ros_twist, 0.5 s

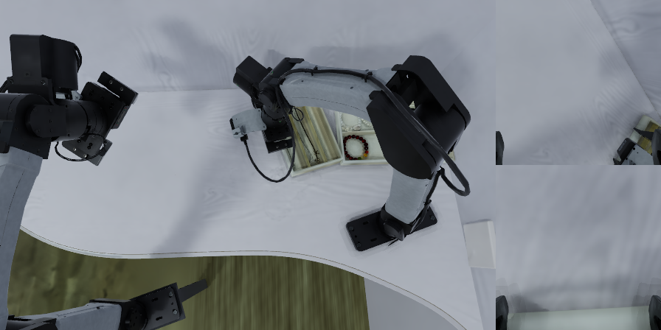R 311 -128 23, 4 6 -100, 100 -5 4, 97. L 348 168 240, 39 -16 -91, 52 -77 36, 98. Camera 32 -5 749, 28 -5 -96, -33 -94 -5

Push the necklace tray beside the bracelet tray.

right_twist: {linear: {x: 0.035, y: -0.055, z: 0.002}, angular: {x: 0.00, y: -0.01, z: -0.38}}
right_gripper: {position: 0.098}
left_twist: {linear: {x: 0.000, y: 0.000, z: 0.000}, angular: {x: 0.00, y: 0.00, z: 0.00}}
left_gripper: {position: 0.098}
